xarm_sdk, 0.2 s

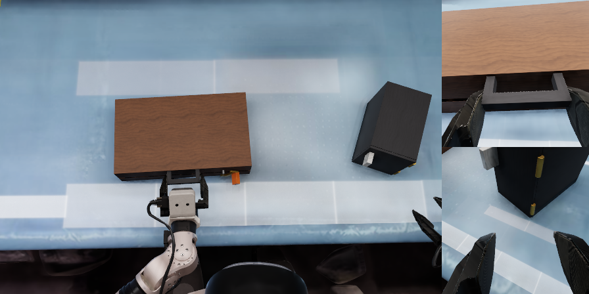R 203 -382 96, 78 42 -46, 47 -88 0, 50. L 269 111 62, 92 5 -40, 5 -100 -1, 68. Camera 98 33 940, 27 0 -96, 0 -100 0
right.set_servo_cartesian([202.7, -381.9, 96.0, -179.6, -62.3, 27.9])
right.set_gripper_position(505)
left.set_servo_cartesian([269.2, 110.8, 61.6, -179.1, -66.4, 2.0])
left.set_gripper_position(693)

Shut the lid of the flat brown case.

right.set_servo_cartesian([202.8, -381.8, 95.9, -179.5, -62.3, 27.8])
right.set_gripper_position(507)
left.set_servo_cartesian([267.2, 111.7, 50.3, -179.2, -66.0, 2.8])
left.set_gripper_position(272)
